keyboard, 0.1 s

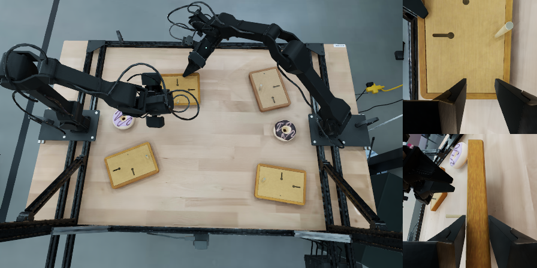R -67 806 490, -64 46 -62, -2 79 61, 22. L -155 813 400, 25 78 58, 3 59 -81, 29. Camera 884, -1 95 30, 100 1 0

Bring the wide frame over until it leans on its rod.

R> x22 L> a5 r2 w1 k1
